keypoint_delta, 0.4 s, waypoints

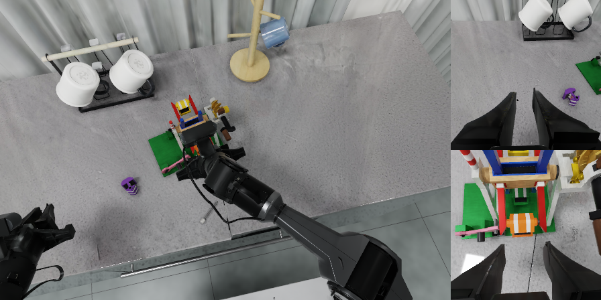R -50 659 269, -22 83 52, 92 -1 40, 44. L -371 580 114, -16 57 80, 98 -1 20, 18. Camera 759, -1 92 40, 100 1 0

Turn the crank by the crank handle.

R546469467499504494506502499 L501500500493500499502499500
